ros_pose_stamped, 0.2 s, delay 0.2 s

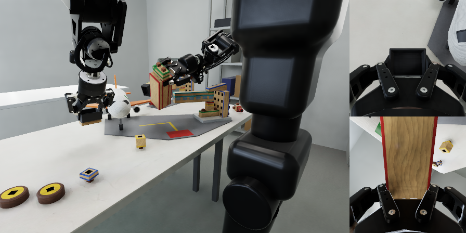R 389 57 217, 27 90 -34, -86 7 -51, 64. L 488 295 109, 54 -9 -84, -17 -99 0, 64. Camera -131 587 296, 62 -73 -29, -77 -64 0
right_pose: {position: {x: 0.3895, y: 0.0572, z: 0.2167}, orientation: {x: -0.655, y: 0.492, z: 0.195, w: 0.539}}
right_gripper: {position: 0.0642}
left_pose: {position: {x: 0.4877, y: 0.2952, z: 0.1090}, orientation: {x: 0.955, y: -0.083, z: 0.285, w: 0.022}}
left_gripper: {position: 0.0639}

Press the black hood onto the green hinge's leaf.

right_pose: {position: {x: 0.3899, y: 0.0571, z: 0.2173}, orientation: {x: -0.655, y: 0.492, z: 0.195, w: 0.539}}
right_gripper: {position: 0.0250}
left_pose: {position: {x: 0.5019, y: 0.2986, z: 0.1751}, orientation: {x: 0.931, y: -0.166, z: 0.322, w: 0.047}}
left_gripper: {position: 0.0236}
